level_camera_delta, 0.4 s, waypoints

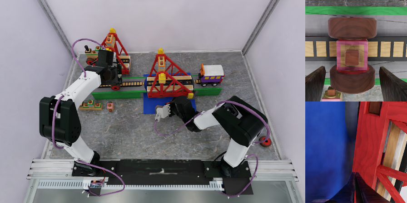R 91 810 469, -43 50 75, -9 -85 51, 0. L -228 727 535, -2 79 61, 100 1 2, 56. Camera 850, -3 87 49, 100 3 0

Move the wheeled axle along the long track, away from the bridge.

R500500500 L500513514504500500499
